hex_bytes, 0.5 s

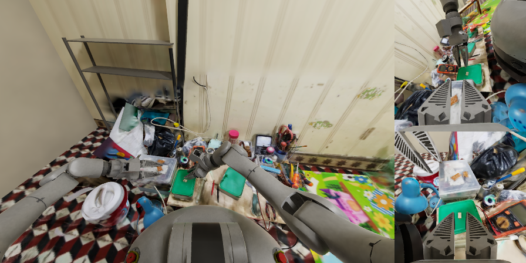R -57 714 492, -56 80 22, 36 -1 93, 35. L -203 628 464, 69 60 41, 5 53 -85, 34. Base. Camera 856, 0 62 78, 100 0 0

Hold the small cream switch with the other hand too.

7DC80472A7FD837800B42800800800800800800B3F800800800
